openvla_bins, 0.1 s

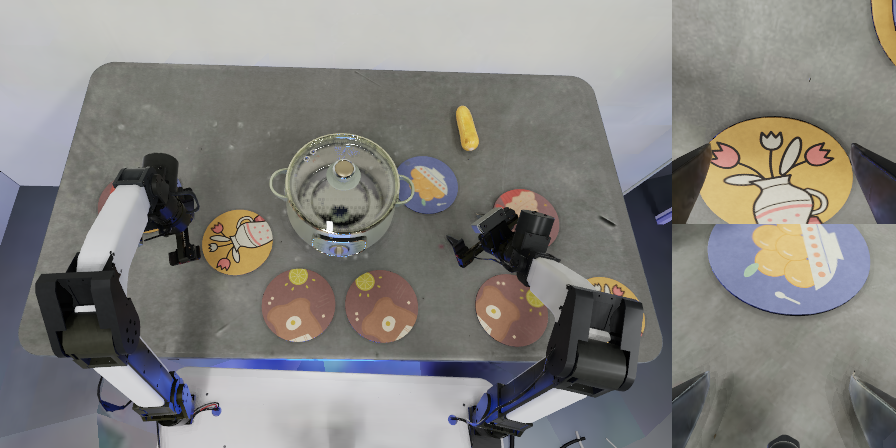R 298 11 1008, -42 -30 85, 82 -54 22, 88. L -305 26 933, 6 38 92, -24 -89 38, 88. Camera 944, 3 -39 -92

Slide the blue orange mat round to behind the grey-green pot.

125 126 130 133 127 134 255 123 123 129 129 127 122 255
